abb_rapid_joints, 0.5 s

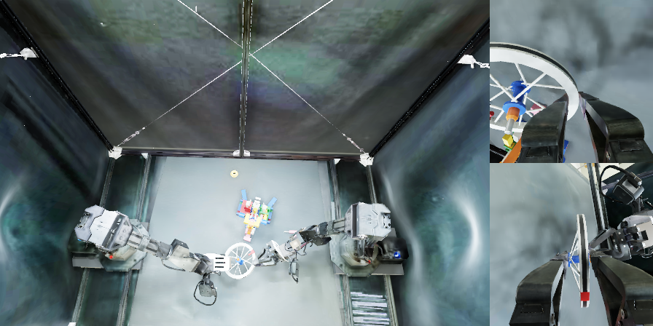R joints -9 12 58 -44 -57 -56, -68 -66 94, -47 82 -31, 16 42 89, 21. L joints -15 9 32 28 29 52, -55 58 53, 12 -40 -91, 4 91 -40, 10. Camera -202 5 1269, 43 -2 -90, 2 -100 3
T_ROB_R: MoveAbsJ [-8.7,11.9,58.1,-43.7,-57.5,-55.7], vmax, fine, tool0;
T_ROB_R: g_MoveTo 21.0;
T_ROB_L: MoveAbsJ [-15.5,8.9,31.8,28.5,29.2,52.0], vmax, fine, tool0;
T_ROB_L: g_MoveTo 10.3;

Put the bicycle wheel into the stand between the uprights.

T_ROB_R: MoveAbsJ [-8.1,11.9,57.2,-43.3,-57.3,-56.4], vmax, fine, tool0;
T_ROB_R: g_MoveTo 21.9;
T_ROB_L: g_MoveTo 0.0;
